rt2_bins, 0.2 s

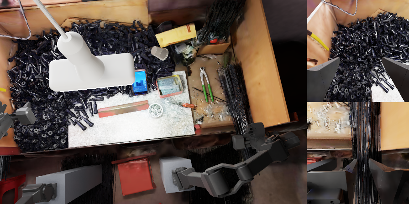R 152 -648 88, 34 -10 -93, 1 -99 11, 19. L 353 298 287, 77 -3 -63, -2 -100 2, 86. Camera 133 -200 1006, 24 -3 -97, -11 -99 0

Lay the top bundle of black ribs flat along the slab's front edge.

0 126 162 139 134 124 143 255 128 128 128 128 128 128 0
